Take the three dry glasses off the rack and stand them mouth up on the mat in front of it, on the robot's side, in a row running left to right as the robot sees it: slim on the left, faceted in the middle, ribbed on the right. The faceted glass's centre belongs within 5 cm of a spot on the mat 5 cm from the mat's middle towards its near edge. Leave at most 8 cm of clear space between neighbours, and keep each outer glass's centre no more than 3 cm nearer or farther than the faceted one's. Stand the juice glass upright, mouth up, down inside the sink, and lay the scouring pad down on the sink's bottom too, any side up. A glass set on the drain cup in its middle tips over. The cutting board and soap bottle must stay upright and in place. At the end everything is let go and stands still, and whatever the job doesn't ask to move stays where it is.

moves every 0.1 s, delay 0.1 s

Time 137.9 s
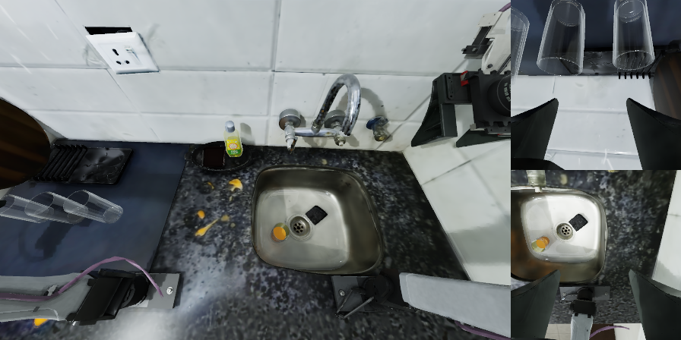C559 R590564305501591542600500499087 L342594282510592538401505514086

L514483491497497503500
L514482491497498503500
L512482492497498504500
L512483492497498504500
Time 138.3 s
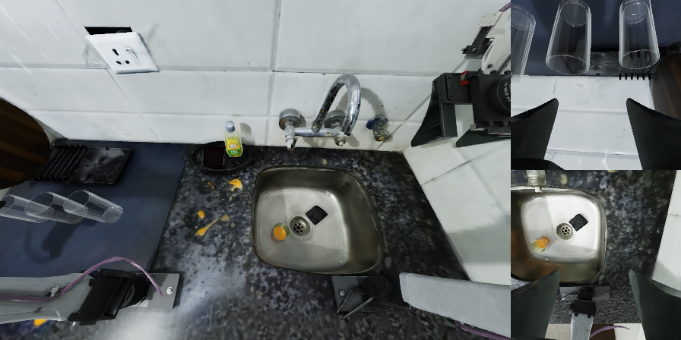C559 R590564305501591542600500499087 L345593281509593537401505512086

L512483492497498504500
L511484493498499504500
L509485494498499503500
L508486494498500503500
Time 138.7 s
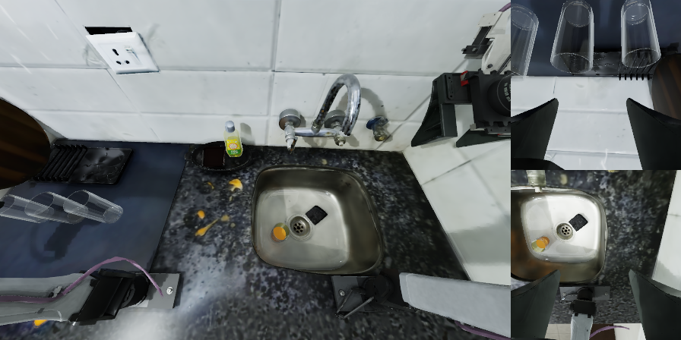C559 R590564305501591542600500499087 L346591280508593536401504510086

L508487495499500503500
L507487495499500504500
L507487495499500503500
L505488496499500503500
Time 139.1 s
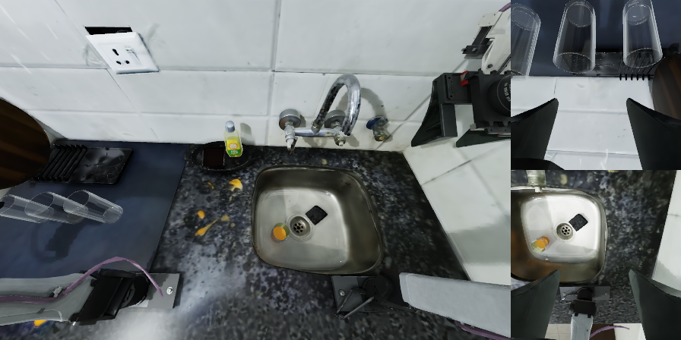C559 R590564305501591542600500499087 L347591280508593535401505510086

L502493498
L499496499
L499498499
L499498500
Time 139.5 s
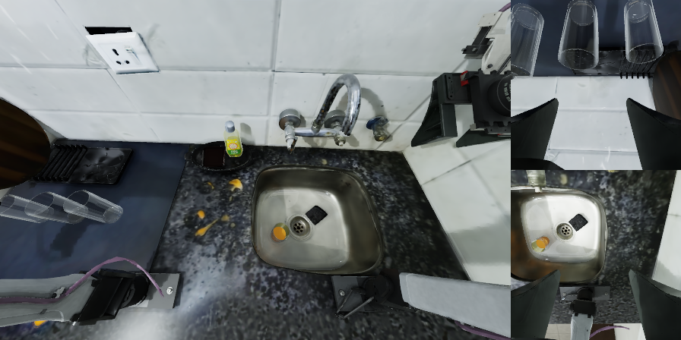C559 R590564305501591542600500499087 L348589279506594534401503510086

L499498501
L499498500
L499498500
L499498500
L499498501
L499498501
L499498500
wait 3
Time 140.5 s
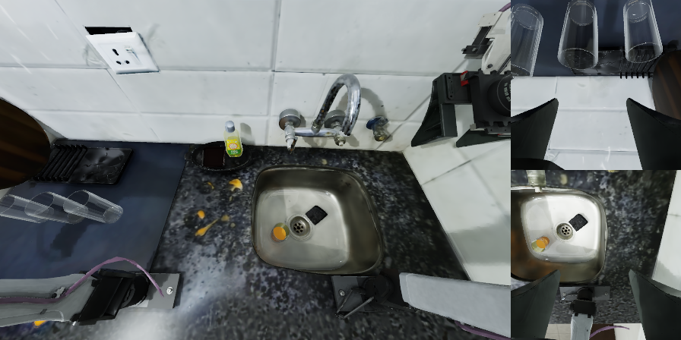C559 R590564305501591542600500499087 L348588279506594534400503510086

hold
hold
hold
hold
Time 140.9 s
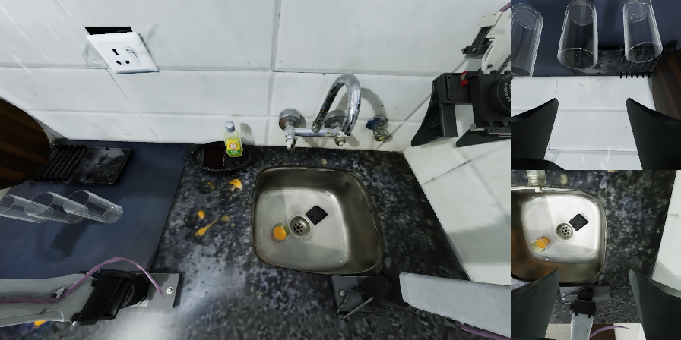C559 R590564305501591542600500499087 L348588279506594534400502510086

hold
hold
hold
hold
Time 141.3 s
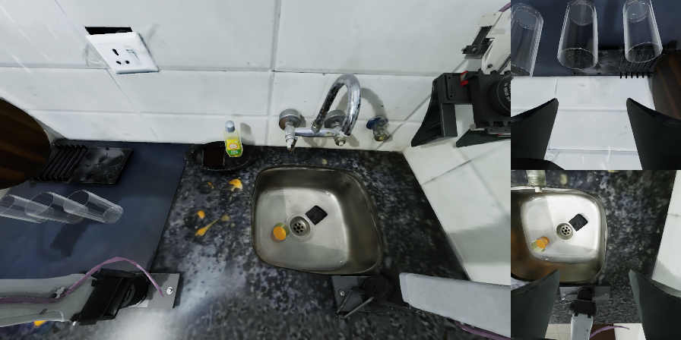C559 R590564305501591542600500499087 L348588279506594534400502510086

hold
hold
hold
hold
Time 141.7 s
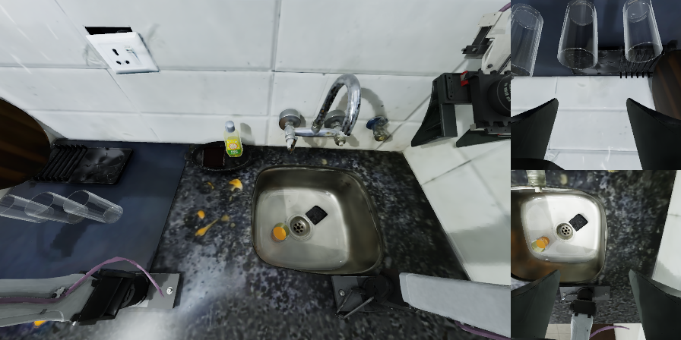C559 R590564305501591542600500499087 L348588279506594534400502510086

done
